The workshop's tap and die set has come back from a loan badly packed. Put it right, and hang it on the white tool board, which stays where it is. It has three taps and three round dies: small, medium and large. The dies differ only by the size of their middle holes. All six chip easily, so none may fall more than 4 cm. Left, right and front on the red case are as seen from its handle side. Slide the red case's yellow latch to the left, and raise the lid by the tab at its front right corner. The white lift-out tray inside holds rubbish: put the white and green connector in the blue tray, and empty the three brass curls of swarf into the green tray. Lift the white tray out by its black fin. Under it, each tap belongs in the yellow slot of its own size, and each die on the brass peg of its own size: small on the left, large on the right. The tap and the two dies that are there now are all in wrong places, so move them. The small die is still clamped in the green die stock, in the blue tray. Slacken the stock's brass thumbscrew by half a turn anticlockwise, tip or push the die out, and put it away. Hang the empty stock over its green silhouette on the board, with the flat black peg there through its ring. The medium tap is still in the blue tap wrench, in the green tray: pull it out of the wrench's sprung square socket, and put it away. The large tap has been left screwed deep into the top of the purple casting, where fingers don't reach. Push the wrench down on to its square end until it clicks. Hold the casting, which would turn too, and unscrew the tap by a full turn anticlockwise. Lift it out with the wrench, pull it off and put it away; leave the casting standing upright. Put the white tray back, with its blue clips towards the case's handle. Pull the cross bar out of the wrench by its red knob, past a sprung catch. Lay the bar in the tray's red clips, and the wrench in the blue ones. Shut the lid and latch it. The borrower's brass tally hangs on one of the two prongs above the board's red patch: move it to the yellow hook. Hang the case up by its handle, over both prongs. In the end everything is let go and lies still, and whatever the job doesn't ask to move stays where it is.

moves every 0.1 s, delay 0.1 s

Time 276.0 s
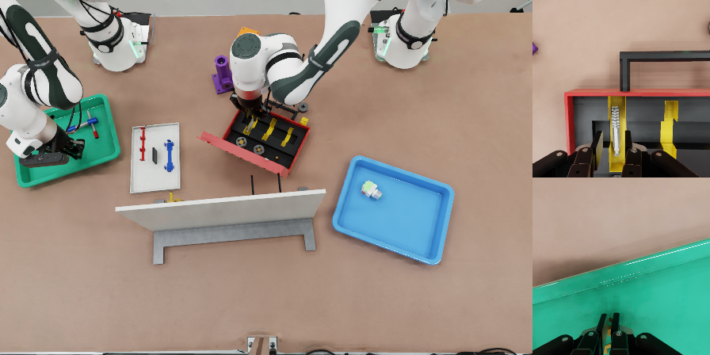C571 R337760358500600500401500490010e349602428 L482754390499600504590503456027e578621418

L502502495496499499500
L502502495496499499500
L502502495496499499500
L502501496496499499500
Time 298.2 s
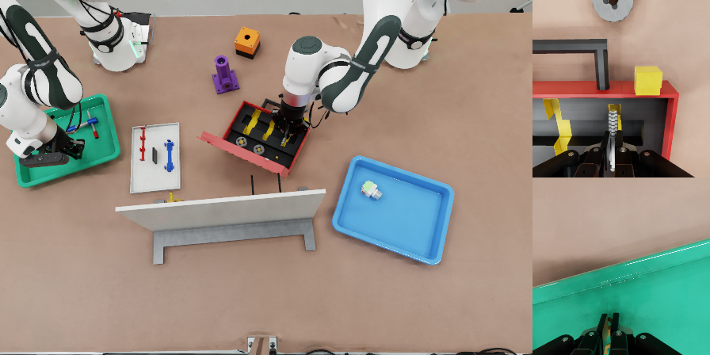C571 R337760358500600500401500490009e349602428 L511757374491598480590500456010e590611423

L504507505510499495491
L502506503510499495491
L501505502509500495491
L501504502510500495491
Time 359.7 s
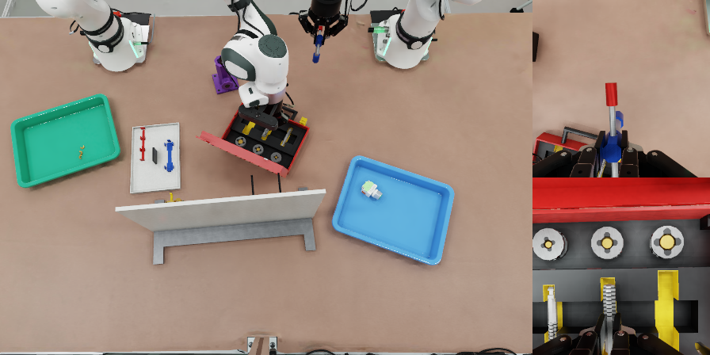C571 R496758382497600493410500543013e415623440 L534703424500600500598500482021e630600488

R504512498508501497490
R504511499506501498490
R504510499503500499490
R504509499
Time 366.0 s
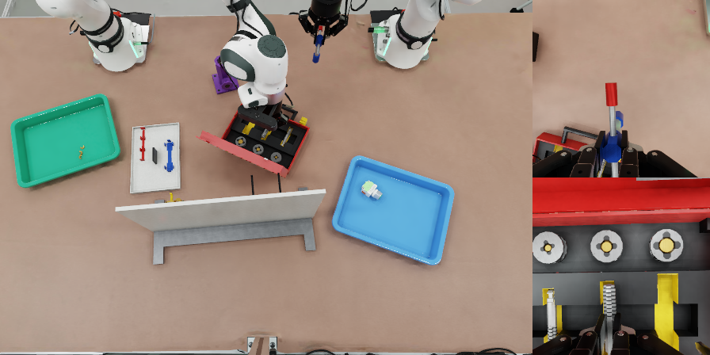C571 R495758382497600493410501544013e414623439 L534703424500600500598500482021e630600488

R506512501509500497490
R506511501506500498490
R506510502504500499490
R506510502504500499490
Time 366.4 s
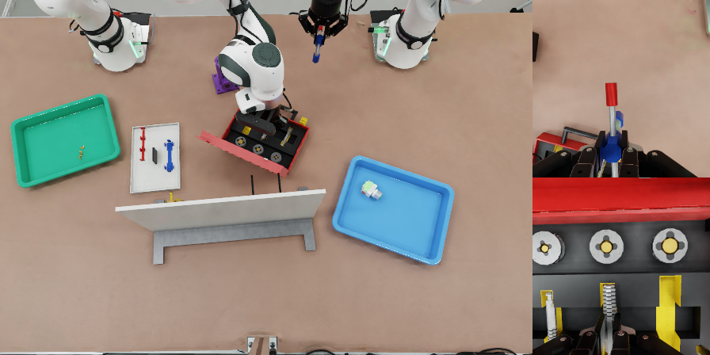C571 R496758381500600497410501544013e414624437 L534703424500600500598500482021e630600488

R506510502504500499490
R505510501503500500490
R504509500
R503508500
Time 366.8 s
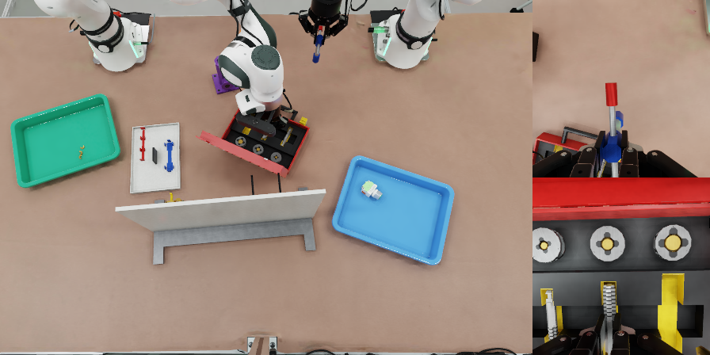C571 R496759382501600499410501544013e414624436 L534703424500600500598500482021e630600488

R503506501
R503501501
R503499501
R503499501
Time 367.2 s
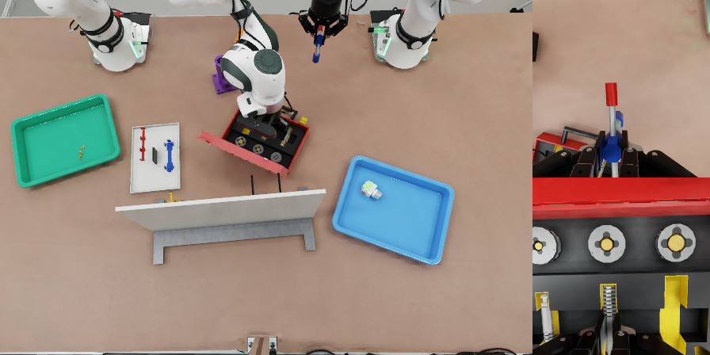C571 R496761382499600500410499544013e415626436 L534703424500600500598500482021e630600488

R503499501
R503499501
R503499501
R502499501
R502499501
hold
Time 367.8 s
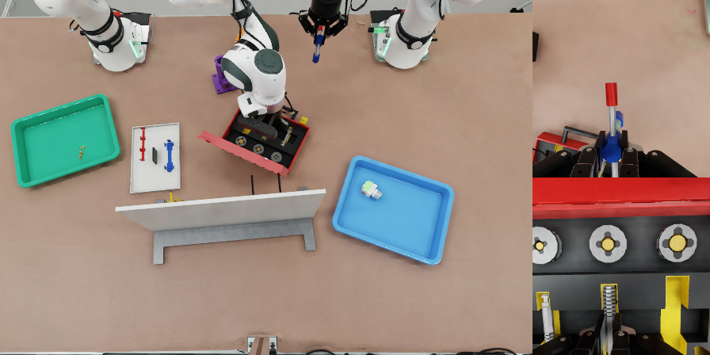C571 R497761382500600500410500544013e415626436 L534703424500600500598500482021e630600488

hold
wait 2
R500500500500501500515
R499500499500501500515
R499500499500500500515
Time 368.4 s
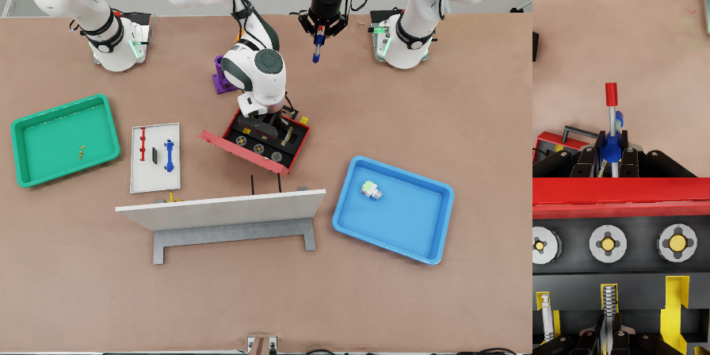C571 R497761382500600501410500544019e415626436 L534703424500600500598500482021e630600488

R499500498499500500508
R498490496
R497480495
R495468495
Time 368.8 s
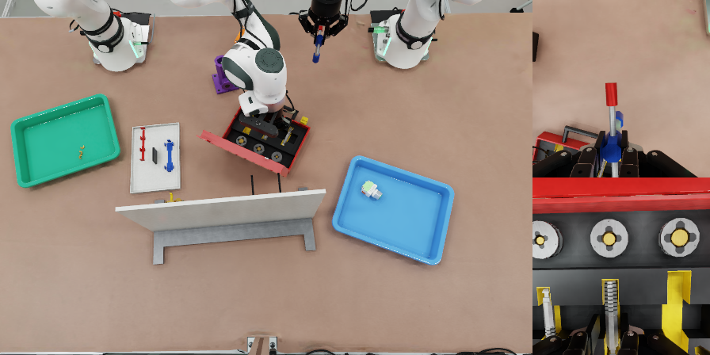C571 R498760383501600501410501543027e415625436 L534703424500600500598500482021e630600488

R493456496
R479450497499501502540
R466447496498501503540
R454449496496501504540
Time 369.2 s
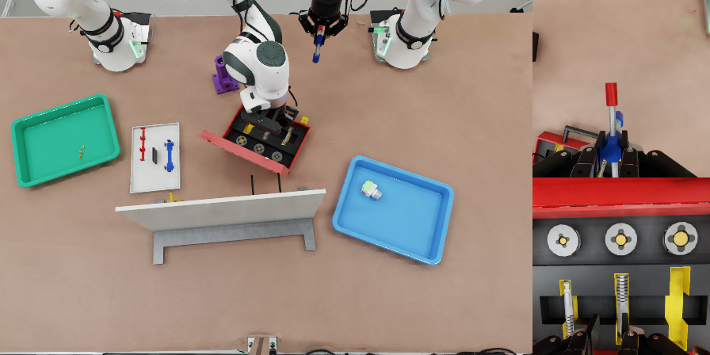C571 R500751382502600500410502544040e412622438 L534703424500600500598500482021e630600488

R446454505494501506535
R443457515492501507523
R444459524491502508511
R453468522493502506500
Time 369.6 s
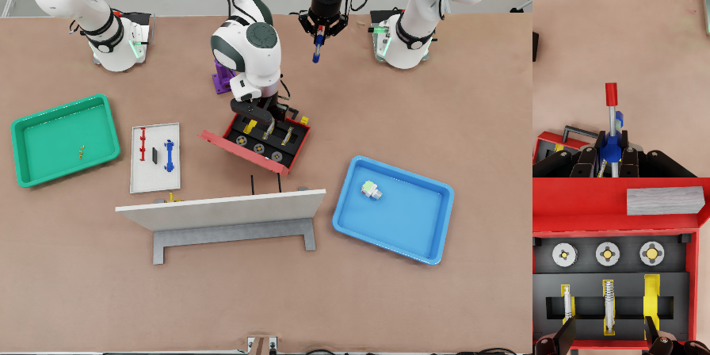C571 R491740383499600494410501544075e405614442 L534703424500600500598500482021e630600488

R459470528492502506500
R463472531490502507500
R464472535489503508500
R469476530491502507500
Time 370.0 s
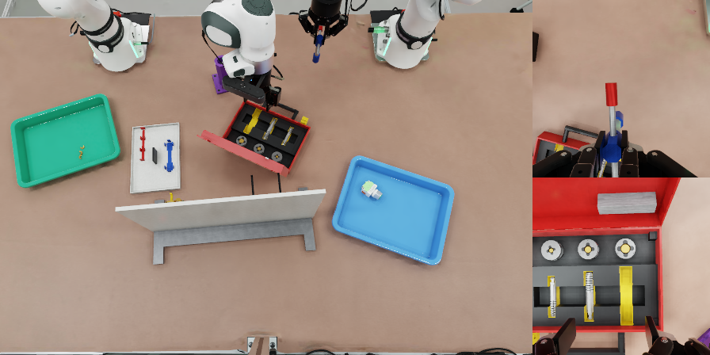C571 R486733393494599487410500544075e398607449 L534703424500600500598500482021e630600488

R471476531490502506500
R472477530488502507500
R472477534486503507500
R475480527489502506500
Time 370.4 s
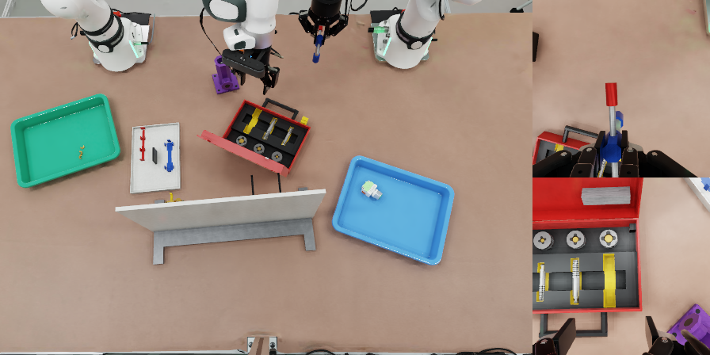C571 R484729404488597478411499545075e393604454 L534703424500600500598500482021e630600488

R477482529488502506500
R477483529486502507500
R478483533484502508500
R481484526486501506500
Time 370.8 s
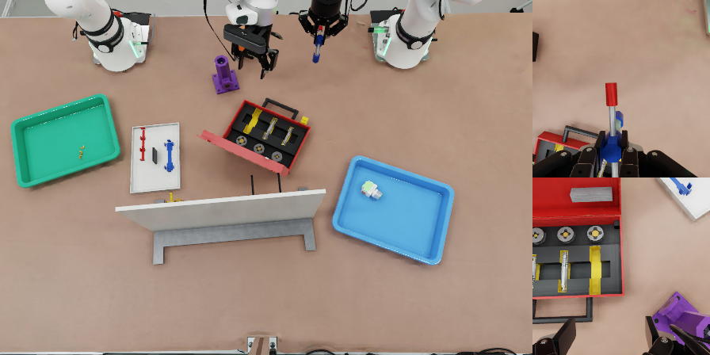C571 R481726416481593468411497546075e392603458 L534703424500600500598500482021e630600488

R483485526484501506500 L489501500
R483485524482501507500 L477502501
R485486521481501507500 L470502501
R488489520480501507500 L457502501
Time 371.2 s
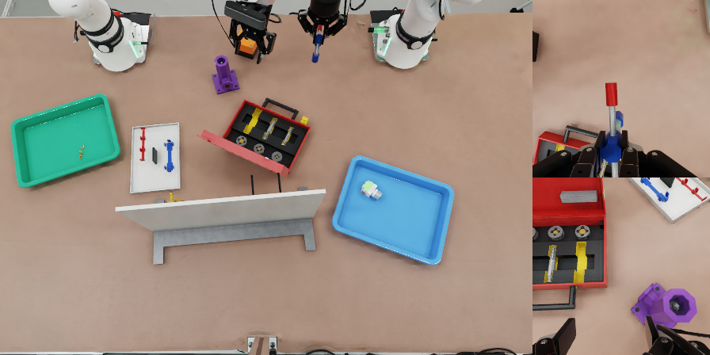C571 R478725429474587458412496546075e392603463 L532703425500600498598500482021e629600488

R491493515480501507500 L447504500
R492498512479501508500 L439506499503500500490
R496499503482501506500 L447508497504500499490
R497501500482501506500 L445509496504500499490
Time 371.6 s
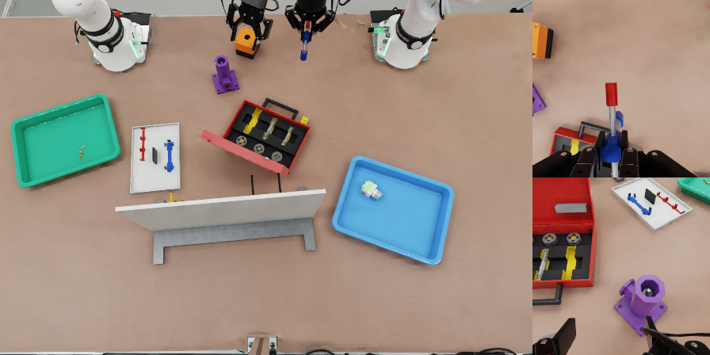C571 R475725439468578446412496547075e395605468 L521702427499600496598500482021e623598484

R496501498481501506500 L443509496504500499490
R494501498480501507500 L438508497504500499490
R496500497482500505500 L446507498504500499490
R496501496481500505500 L444507499505500499490
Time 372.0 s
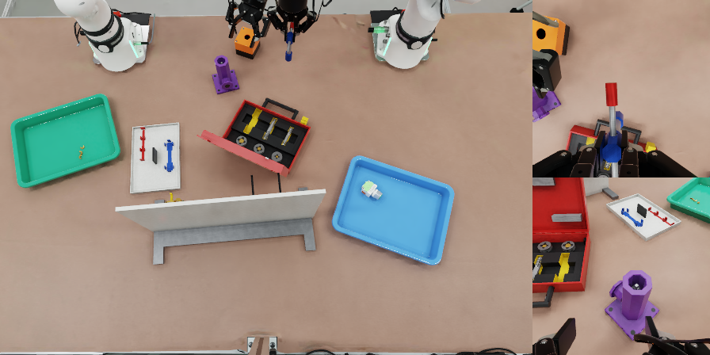C571 R472728444462568438412495548075e401610473 L509703427500600496598499482021e615596475

R494502494481500505500 L442508498504499500490
R492503493479500506500 L438507499504499500490
R495501491482499505500 L445508499504499500490
R495504489481499505500 L443509499505500500490
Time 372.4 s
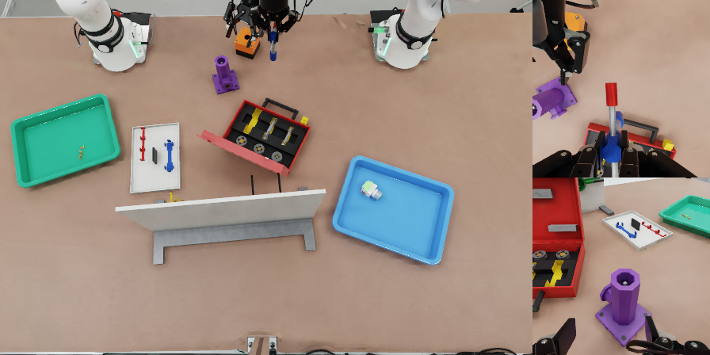C571 R469731446457557430413495549075e407615478 L497702427500600495598499482021e606596464

R494505487481499505500 L442510499505500500490
R491506486479499505500 L439510500505499499490
R494503486482499504500 L447510501505499499490
R496502486483498503500e511521522 L446511503506499498490
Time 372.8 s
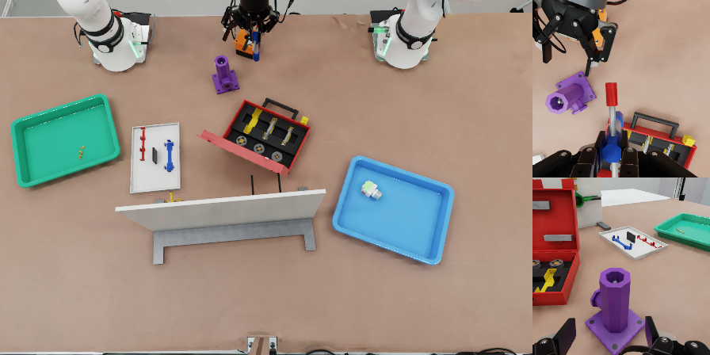C571 R465736447454545423413495550075e412621483 L484702427498600495598501482021e598598454

R497500485484498503500e509520522 L445513502505499498490
R497497484484498503500 L441513502505499498490e447531457
R497495486486499502500 L449514501505499498490
R500493487489499500500 L448517500504499497490
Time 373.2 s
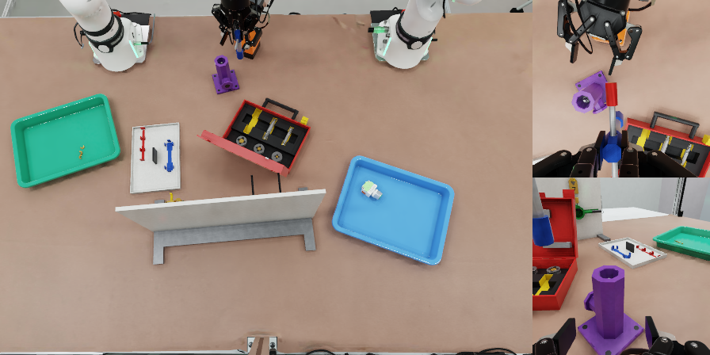C571 R462740446453534419413496549075e415627489 L470702428498600497598502481021e588604444

R503490487492500499500 L450518498503499497490
R504487486493500498500e497502509 L450519498503498497490
R504485486494500498500e495500510 L453519497503498497490
R502486487494500499500 L462520496503498497490
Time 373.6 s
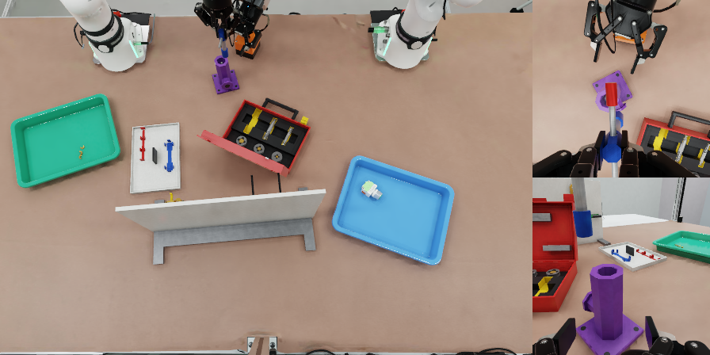C571 R463740445453532418413498549075e416629491 L460702429498600498598502481021e580608440

R501490490496499499500 L467521496502498497490
R499493492 L472521495502498497490
R498496494 L475520496502498497490
R498497495 L477520496501498497490
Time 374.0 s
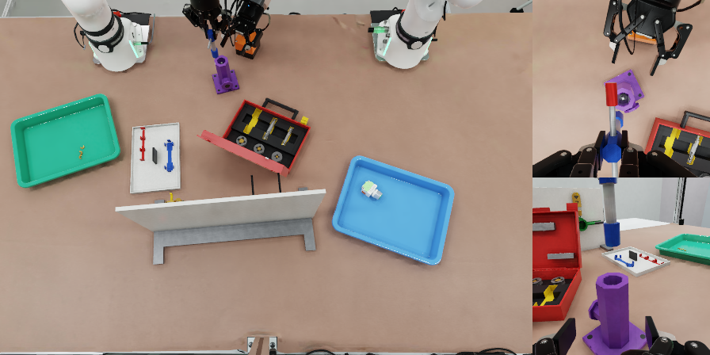C571 R463738444454530417413500549075e415629493 L454702429498600499598502481021e574613438

R498498496e496501508 L479520496501498497490
R498498498e496501510 L480520496501499497490
L481521496501499497490
R499503503 L481521495501498497490
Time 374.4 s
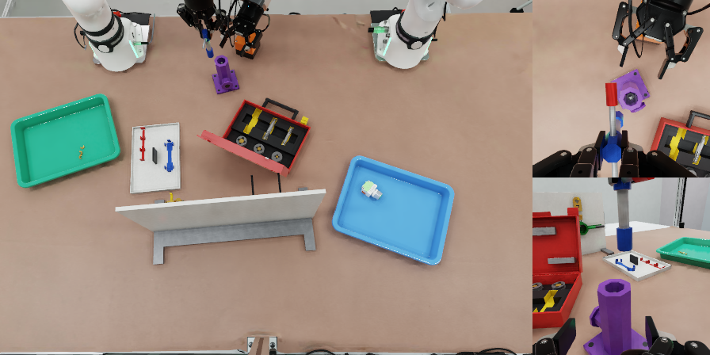C571 R463736442454528416412500548075e414629494 L450702430498600499598502481021e571616437

R499504502 L484522495501498497490
R500504500 L486522495501498497490
R500502498 L489522495501498497490
L491521495501498497490
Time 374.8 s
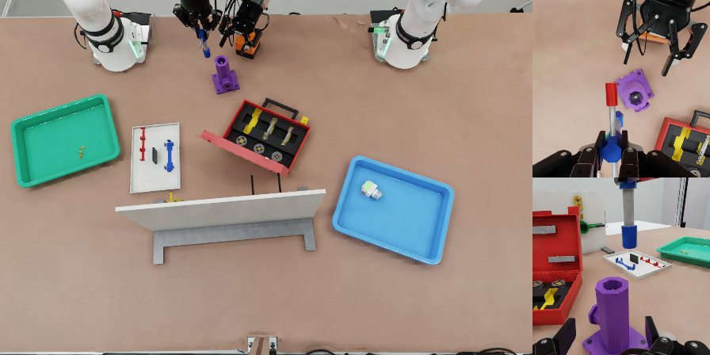C571 R463737443454529416412500548075e413629495 L448703430498600500598502481021e569618437

L492520495500498497490
L492520495500498497490
L492519497
L493517498
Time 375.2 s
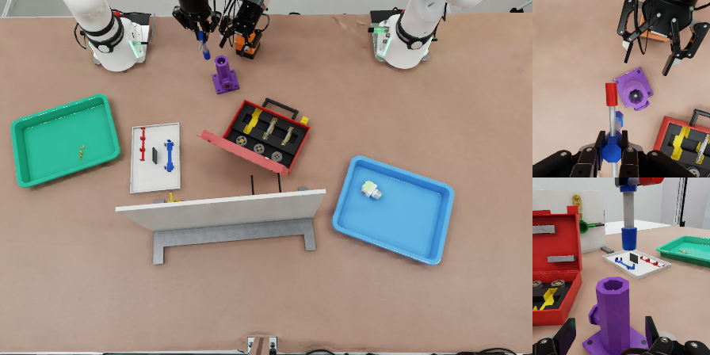C571 R463737443454529416412500548075e413629495 L448705429500600498598500482021e568619436

L495512499
L497507499
hold
L502497500
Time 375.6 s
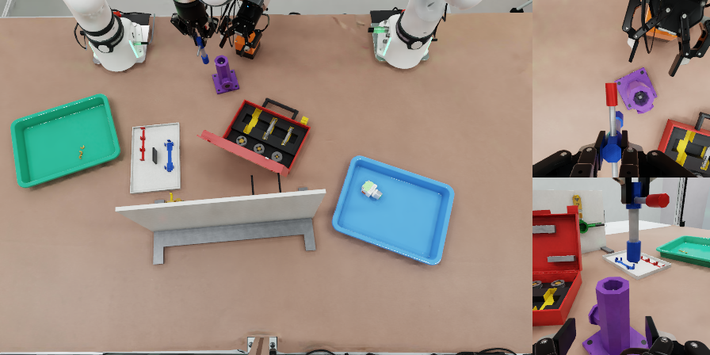C571 R463737443454529416412500548075e413629495 L446709428501600500599499483021e565622435

L503495501
L503496501
L504497501
L504498500
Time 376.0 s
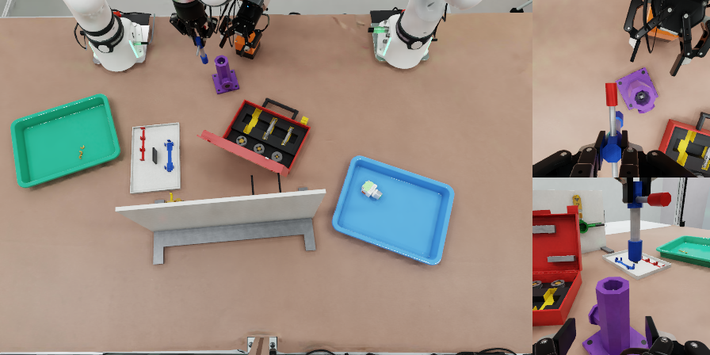C571 R463737443454529416412500548075e413629495 L445708428501600500599499483021e565623435

L504498500
L504498500
L504498500
L504499500
L504500500
L503501500
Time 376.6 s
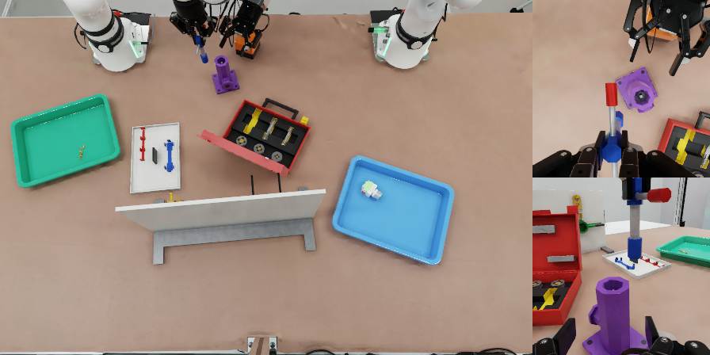C571 R463737443454529416412500548075e413629495 L446707428501600500598499483021e565622435

L503502500
L502502499
hold
hold
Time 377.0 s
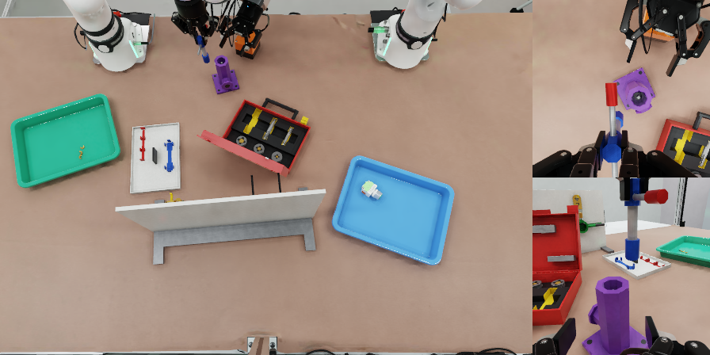C571 R463737443454529416412500548075e413629495 L447708428501600499598498483021e565622436

L498499500
L497499501
L497500501
L497500501
L497500501
R497502494 L498501501
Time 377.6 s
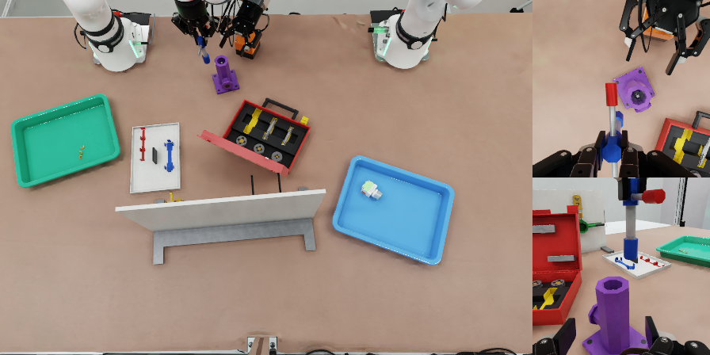C571 R463737443454529416412500548075e413629495 L447708428501600499598499483021e566622435

R494504488 L499501501
R490506482
R488507477
R490504481e496497503
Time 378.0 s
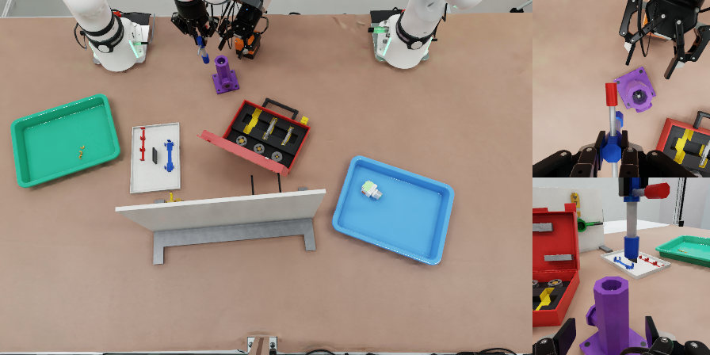C571 R461740440453530417413499549075e414629494 L446708428501600499598499483021e566622435

R492501481e494497505
R493499483
R493498486
R494497491
